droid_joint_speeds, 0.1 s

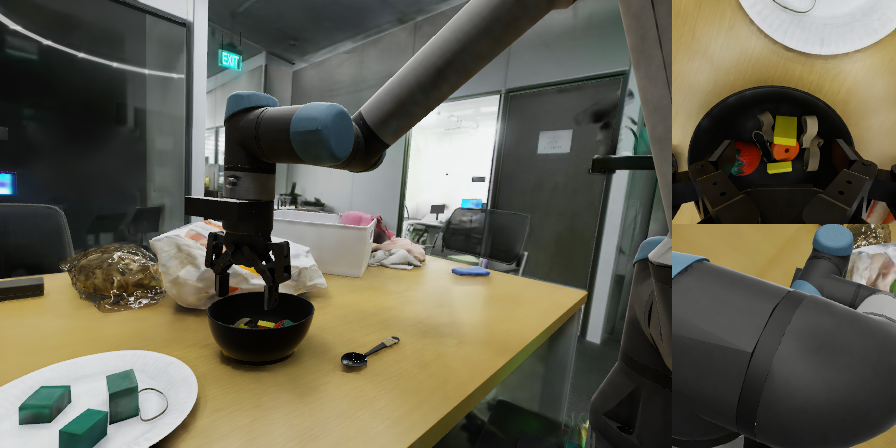R joints -174 -73 113 -130 -90 -99, 508 192 90, 0 0 -100, 97 26 0, 85. Camera 95 492 276, 62 -77 -12, -77 -63 7

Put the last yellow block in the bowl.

[-0.04, -0.07, -0.03, 0.13, -0.02, -0.04, 0.00]
